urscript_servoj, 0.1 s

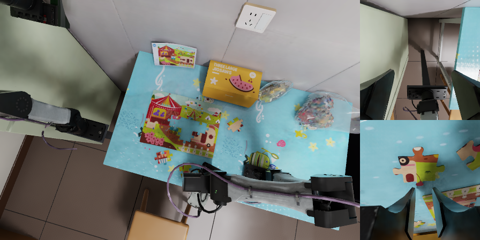R joints 104 89 49 -47 0 -64, -27 -156 25, -2 6 -100, 21 98 5, 26. L joints 11 86 110 -86 6 9, 281 442 303, 48 -2 -88, 1 -100 2, 87. Camera -10 -35 832, 18 5 -98, 26 -97 0
servoj([1.8090, 1.5604, 0.8618, -0.8123, -0.0023, -1.1172]) # right
rq_move(180) # right
servoj([0.1929, 1.5052, 1.9214, -1.5032, 0.1040, 0.1509]) # left
rq_move(0) # left

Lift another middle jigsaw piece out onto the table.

servoj([1.7023, 1.5238, 0.9529, -0.9173, -0.0041, -1.2659]) # right
rq_move(178) # right
